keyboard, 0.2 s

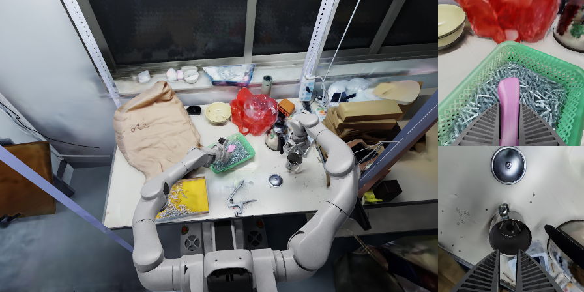R 388 1230 780, 18 97 15, -64 0 77, 25. L 16 1324 853, 32 77 56, 87 0 -50, 27. Camera 1378, -2 83 56, 100 3 0

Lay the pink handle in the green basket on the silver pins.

R> x1 L> w1 x27
